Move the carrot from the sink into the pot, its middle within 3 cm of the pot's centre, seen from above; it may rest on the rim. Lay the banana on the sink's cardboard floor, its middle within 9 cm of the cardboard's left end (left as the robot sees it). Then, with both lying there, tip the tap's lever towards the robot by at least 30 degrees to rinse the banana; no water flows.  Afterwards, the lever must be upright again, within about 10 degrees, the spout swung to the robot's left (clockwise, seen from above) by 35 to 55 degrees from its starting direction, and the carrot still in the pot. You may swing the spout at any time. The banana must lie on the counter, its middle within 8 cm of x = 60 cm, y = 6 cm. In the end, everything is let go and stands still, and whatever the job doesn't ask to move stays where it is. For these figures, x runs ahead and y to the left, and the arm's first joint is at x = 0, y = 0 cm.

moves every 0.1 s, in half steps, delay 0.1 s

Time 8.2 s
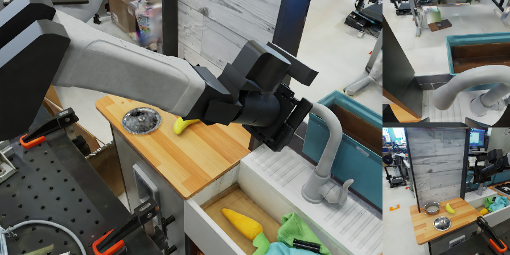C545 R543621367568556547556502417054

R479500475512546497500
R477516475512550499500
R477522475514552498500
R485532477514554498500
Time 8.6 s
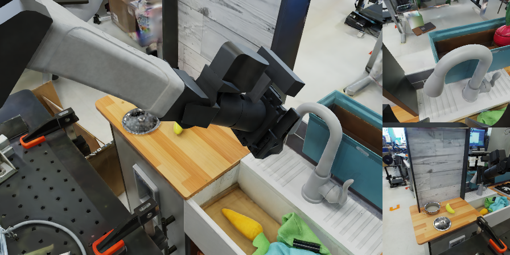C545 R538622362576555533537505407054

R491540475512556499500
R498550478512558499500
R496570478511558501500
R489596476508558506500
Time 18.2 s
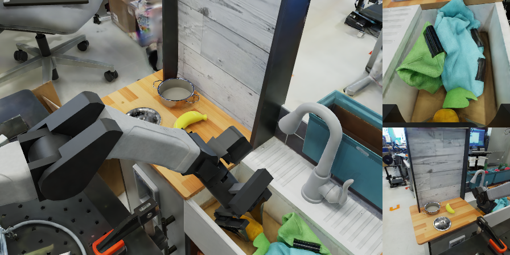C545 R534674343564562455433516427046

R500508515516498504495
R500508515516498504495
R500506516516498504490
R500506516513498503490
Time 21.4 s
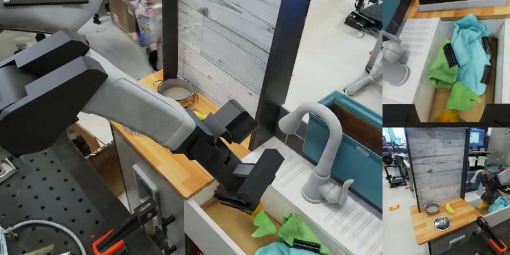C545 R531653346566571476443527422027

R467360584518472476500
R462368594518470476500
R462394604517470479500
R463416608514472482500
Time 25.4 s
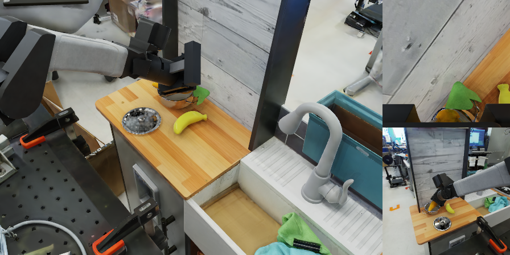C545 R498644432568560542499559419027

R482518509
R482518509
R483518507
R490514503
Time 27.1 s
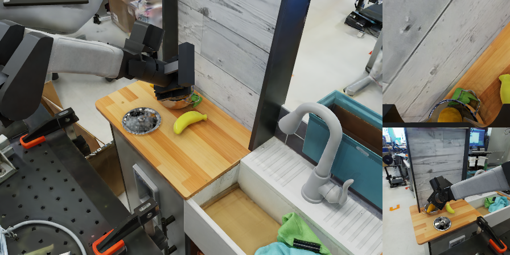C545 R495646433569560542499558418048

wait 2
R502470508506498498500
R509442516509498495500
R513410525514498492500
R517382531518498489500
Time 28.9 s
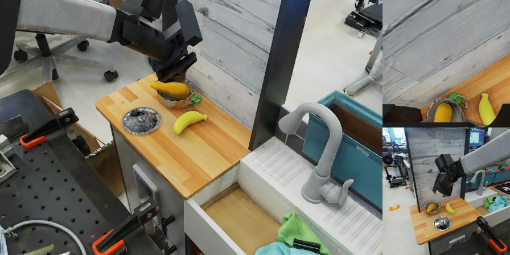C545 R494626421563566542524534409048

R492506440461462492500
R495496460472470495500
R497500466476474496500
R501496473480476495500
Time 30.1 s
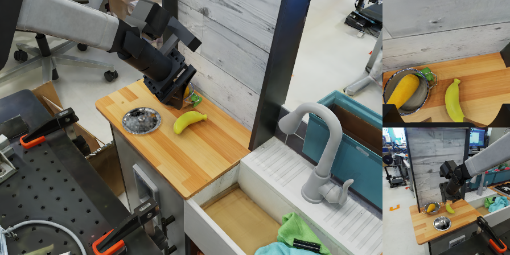C545 R491636407555577534551502414048

R499524480490492503500
R499524482493494504500
R497524482493496504500
R498522484495496505500
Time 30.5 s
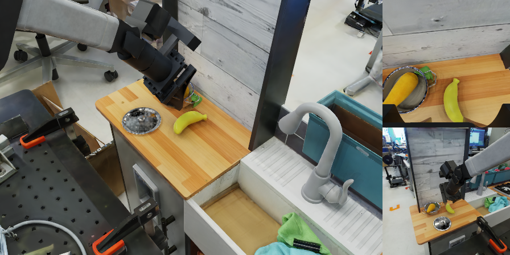C545 R492636406554577534553500415048

R498522484495498505500
R498522484495498505500
R498522484495498505500
R498520484495498505500
R497518488495498505500
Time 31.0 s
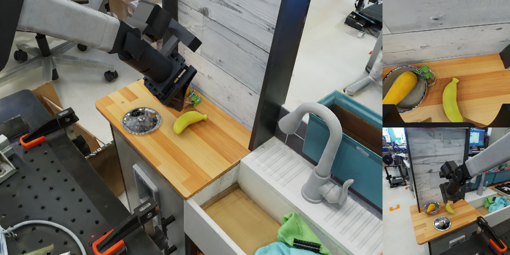C545 R492636405554577533553499415048

R496514493
R496508499
R497498505
R502492508
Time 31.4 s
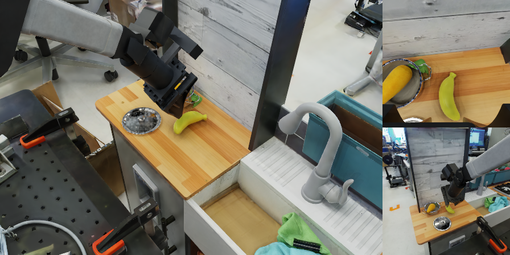C545 R491640403551580531554498416048

R505490509
R503490510
R505490509
R504490507
R505490509
R504490507
R504490507
R502492506
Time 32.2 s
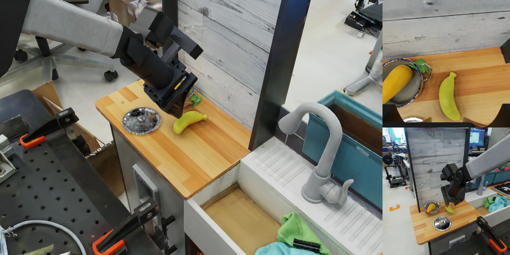C545 R491639403551580532554499416048

R502494506
R502494506
R501494504
R501496502
hold
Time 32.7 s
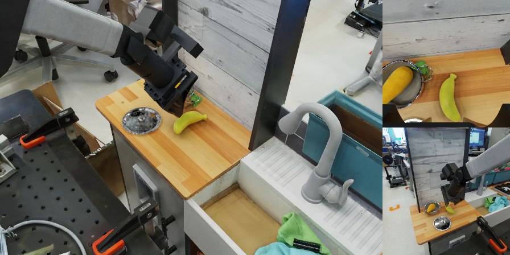C545 R491639404552579532554499416048

hold
R503502503
R507506504
R515516510504502501500
R521528515
R525548514504502505500
R525560508502504508500
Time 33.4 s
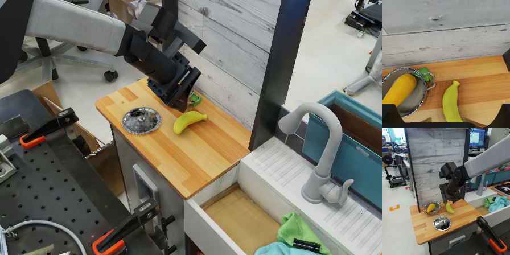C545 R494638408553577535554501416048

R517554493498504509500
R515552486496504509500
R513546486496504509500
R512540490498504509500
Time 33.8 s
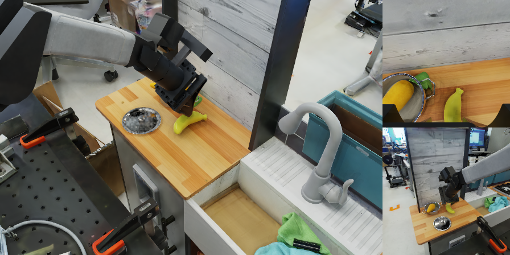C545 R497644410553577536554503416048

R507542488498504509500
R503542482496504509500
R502542483496504507500
R502540483496504507500
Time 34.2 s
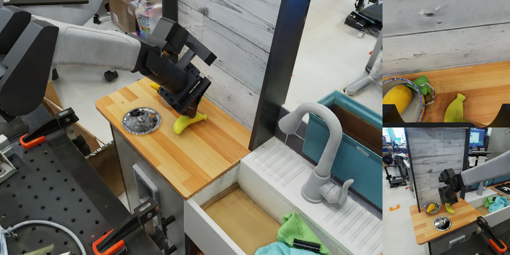C545 R499647412552577538554504416048

R502538483496504507500
R502538483496504507500
R501534481496504507500
R500530479496504507500
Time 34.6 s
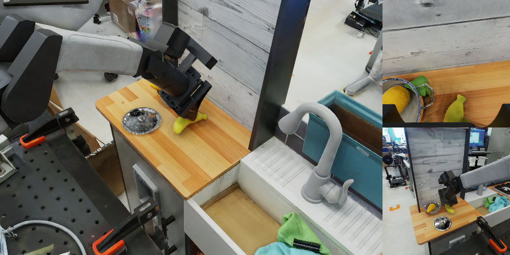C545 R500650412552577538555504416048

R500526479496506507500
R501522481496506507500
R501522481495506505500
R499522480495504505500
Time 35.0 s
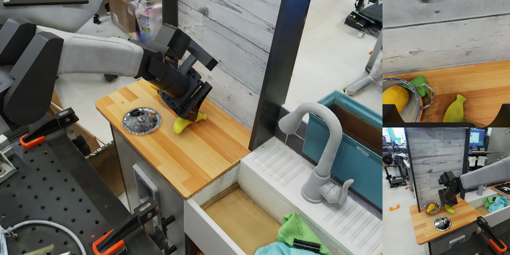C545 R500650412552577538555504416048

R499524480495504505500
R497520482497504505500
R494520487497502505500
R492514492
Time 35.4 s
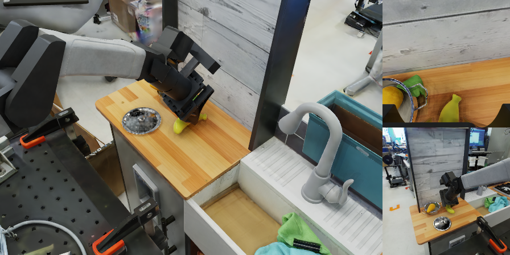C545 R501652410551578536553505415048

R491512496
R491508498
R494504500
R496502501
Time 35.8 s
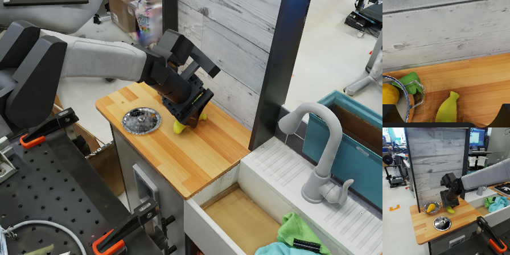C545 R500653409551579535552504415048

hold
R499496504
R499496504
R499496504500500500495
R499498504500500500495
R499496504500500500490
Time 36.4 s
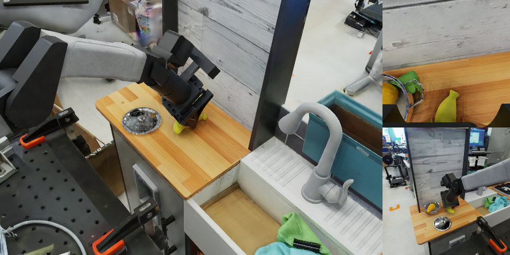C545 R500654409550579535552504415046

R498496507502498499490
R500496506502500499495
R500496506502498499490
R500496506501500498490
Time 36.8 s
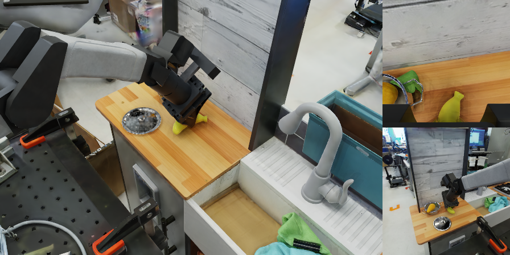C545 R500654409550579535552505415030

R501496504499500498490
R502496501499500498490
R506496500501500498495
R504496501499500498490
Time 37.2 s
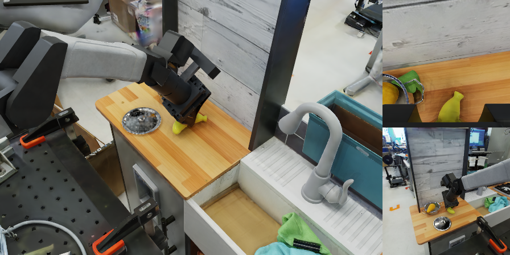C545 R500654409550579535552505415025

R502496501499500498495
R502496501501500498495
R502496501499500498495
R502498501499500498505
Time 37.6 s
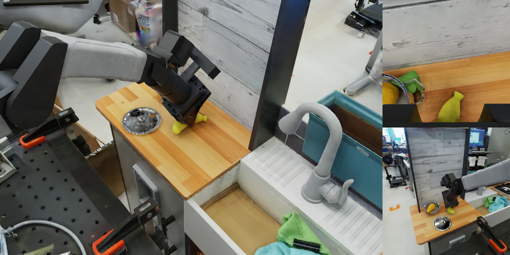C545 R500654409550579535552505415025

R502498501
R504498499
R504498499
R502496501
R502498501
R504496501
R504496501
R504498499
R502498499
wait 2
R508472508503500497500
R513446517509500493500
R518414520511498493500
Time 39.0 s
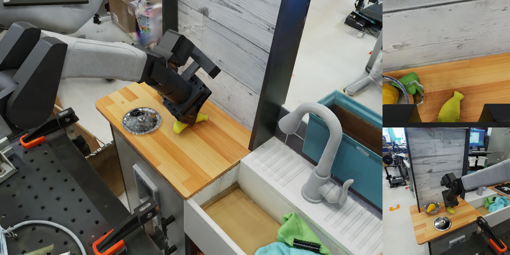C545 R500653409550579535552505415025

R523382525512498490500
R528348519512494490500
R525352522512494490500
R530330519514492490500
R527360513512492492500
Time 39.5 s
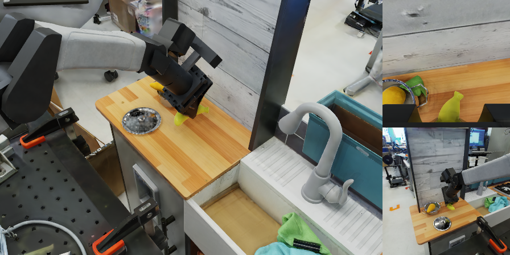C545 R501645410551578536553504415026

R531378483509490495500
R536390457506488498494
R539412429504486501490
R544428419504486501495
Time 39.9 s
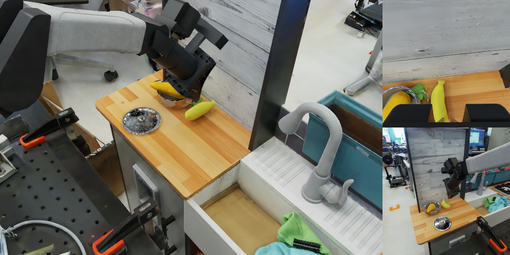C545 R505634407551577537555504417007

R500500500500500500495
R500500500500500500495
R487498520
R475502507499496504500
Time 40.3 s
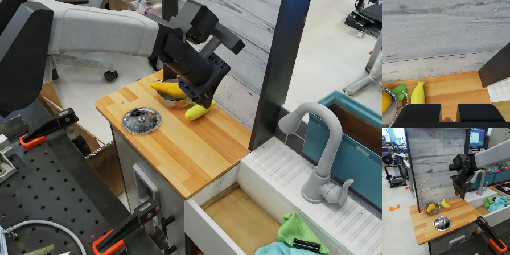C545 R510632399551578536554502416000

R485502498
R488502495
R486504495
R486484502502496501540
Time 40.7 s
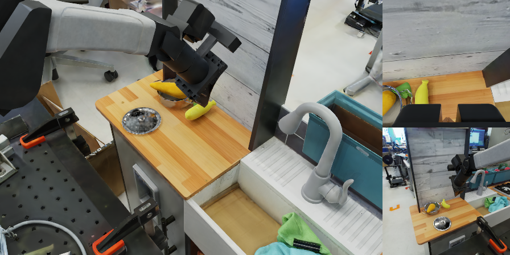C545 R509632400551578536555502417000

R486464510506494498540
R480450526512490492540
R477428546520484484519
R471434560526476480500
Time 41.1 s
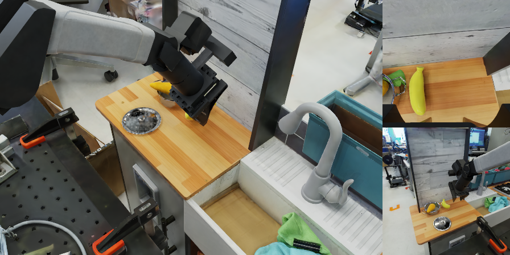C545 R504639396547583532555501417048

R472442570527472478500
R486446568528474480500
R491456558526476480500
R497458551524478483500
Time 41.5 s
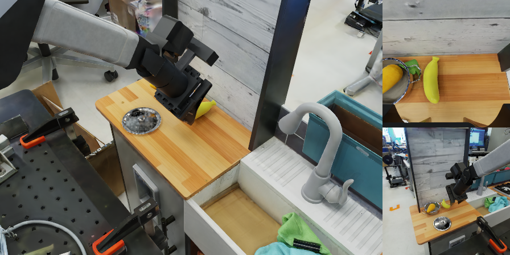C545 R497641399546580539563502422049

R500456546522478483500
R501448549522480483500
R504444551522482483500
R501446549521484486500
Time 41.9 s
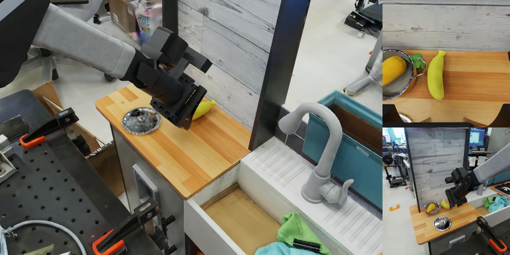C545 R495645399545579542567502426049

R501446548519484486500
R500448544520484488500
R499454540518484489500
R498454538516486489500
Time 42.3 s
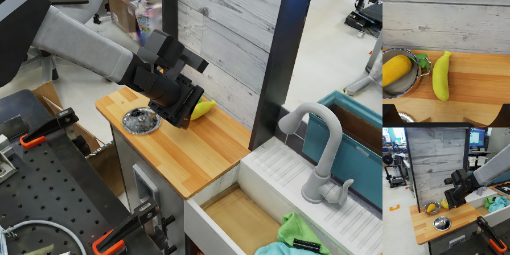C545 R494646401544577546570503429049

R502448539516488489500
R505446540516490489500
R504446538516490491500
R504446536516490491500
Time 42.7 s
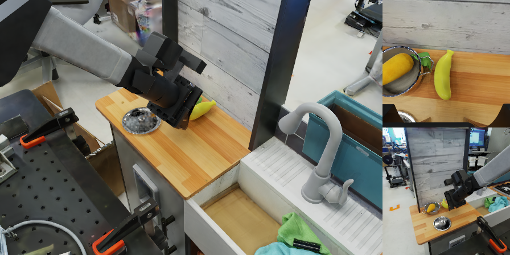C545 R494647401544576548571503430049

R503448534514490492500
R504450530512492492500
R507456527511496493500
R507470517507498494500
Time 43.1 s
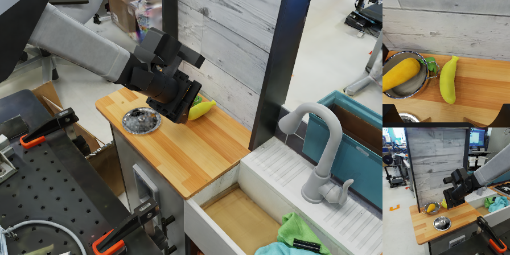C545 R493644403544574551573504432049

R504490505
R501506496
R497514490
R495514491
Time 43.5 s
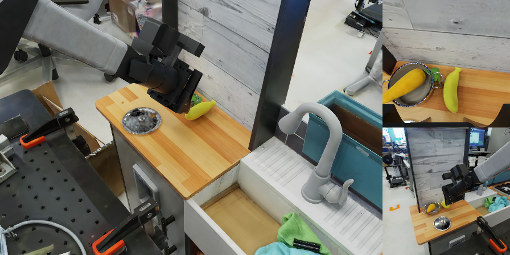C545 R495638407545570555575504433049

R497514490
R497514490
R498514492
R498514492
R498512492
R498512492
R498512492
R496512493
R496512493
R496510495
R497510497
R499508496
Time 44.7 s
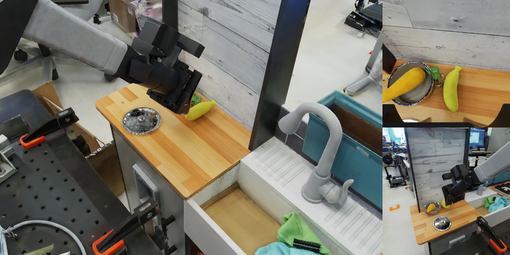C545 R494639406545570555575504433049

R499508498
R499508498
R499506498
R502510501
R505514505
R516522512500498500500
R524528520
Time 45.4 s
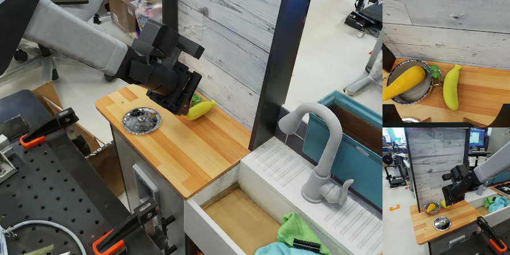C545 R494640406545571554575504433049

R533530530501496496500
R536528532500496494500
R528518526501496496500
R524518520
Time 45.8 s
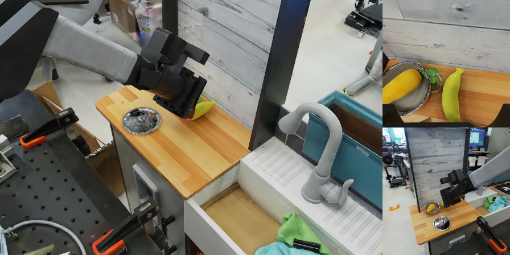C545 R497646409545571554575503434049

R521516517
R523514516501498496500
R518516512
R517514508
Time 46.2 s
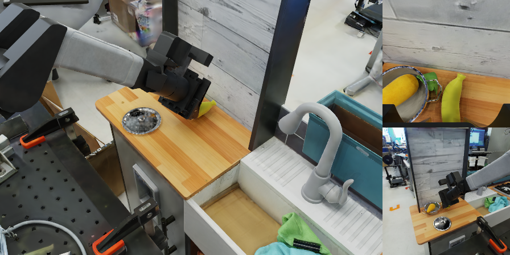C545 R500650413545571555576502435049

R517512510
R517508508
R517506508
R515508508
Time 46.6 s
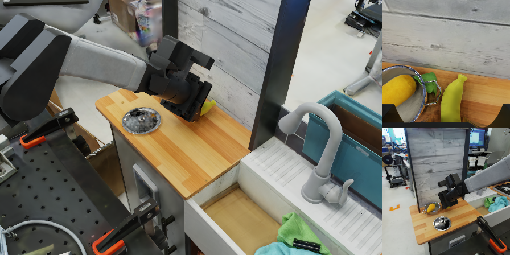C545 R501652413545571555576502435049

R515506508
R514502505
R511500501
R509500502
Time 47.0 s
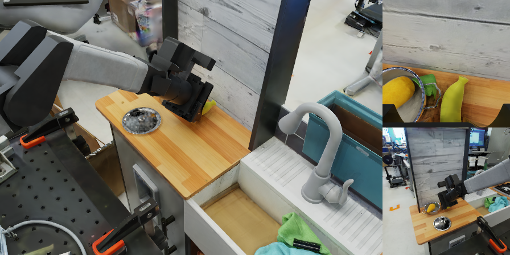C545 R502654414545571555576502435049

R509498502
R511498501
R508498500
R508498500
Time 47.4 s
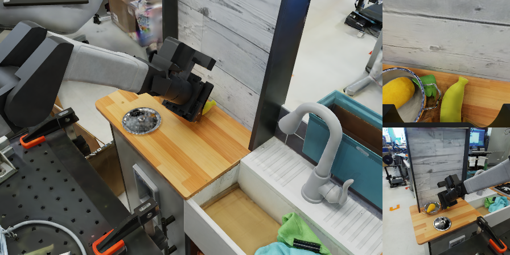C545 R502654415545571555576502435049

R506498498
R506498498
R505498496
R504498499
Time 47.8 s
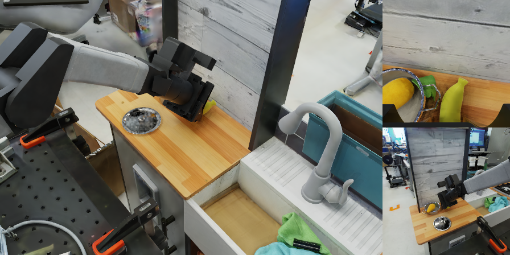C545 R502654415545570555576501435049

hold
hold
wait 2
R499500502502498499495
R499500502502498499495
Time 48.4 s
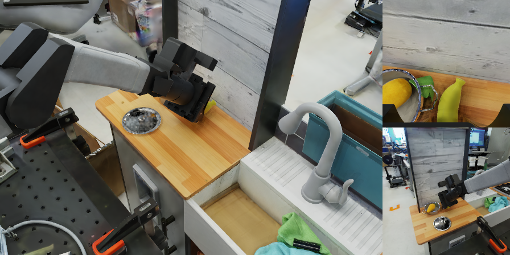C545 R503653414545570555576501435048

R499500502502498499490
R498500501500498500490
R498500501502500499495
R498500501500500500490
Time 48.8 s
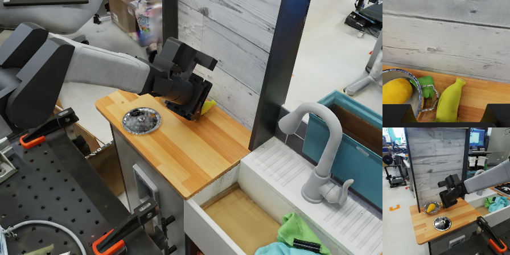C545 R503653414545570555576501435032

R498500501500500500490
R500500500500500500490
R500500500500500500490
R500500500500500500495
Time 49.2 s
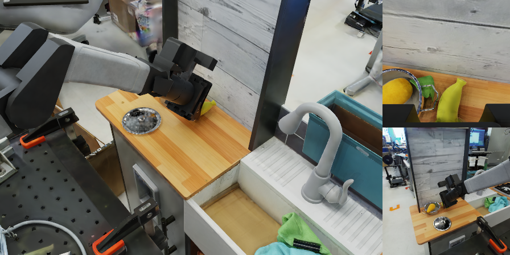C545 R503653414545570555576501435027

R500500500500500500490
R500500500500500500495
R500500500500500500495
R500500500500500500495
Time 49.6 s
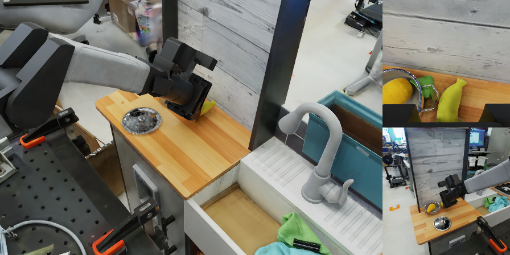C545 R503653414545570555576501436026

R500500500500500500505
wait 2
R499494498
R499490496499500502500
R500474492495502505500
R499460488492502508500
R500440479487502512500
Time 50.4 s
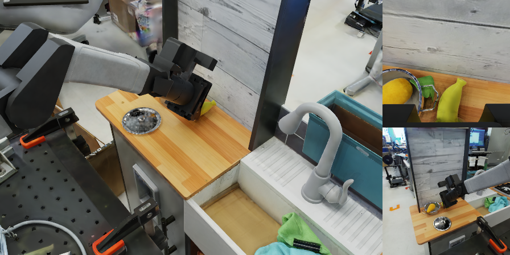C545 R503653414545570555576502436026

R501422475483504515500
R506406467485504513500
R511394464488504510500
R513392449492504508500
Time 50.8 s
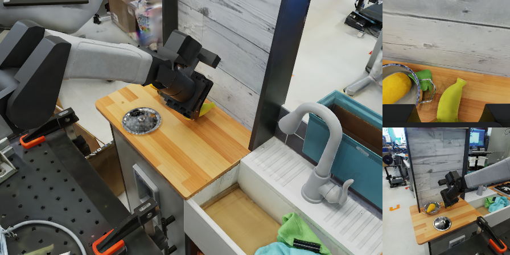C545 R502651411541577550576502435026

R516388439497504505500
R519398426
R526412420502502501500
R530426444505500496500
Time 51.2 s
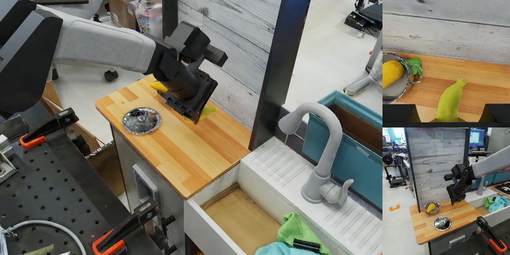C545 R501643398536583543574503433026

R539440452509500495500
R541450451511498493500
R540452450511498495500
R549456445511498493500
